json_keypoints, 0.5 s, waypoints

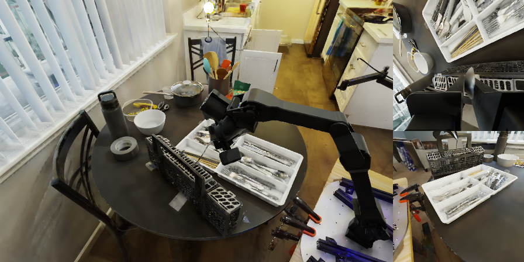R 494 134 238, 54 -14 -83, -75 38 -55, 4. Camera 191 550 721, 51 -56 -65, -75 -66 -2
{"arm": {"points": [429.6, 150.9, 337.7, 503.1, 129.9, 244.4, 485.5, 138.8, 231.5]}}

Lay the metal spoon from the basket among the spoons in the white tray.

{"arm": {"points": [408.8, 122.6, 376.9, 481.0, 101.9, 282.9, 466.2, 109.7, 271.9]}}
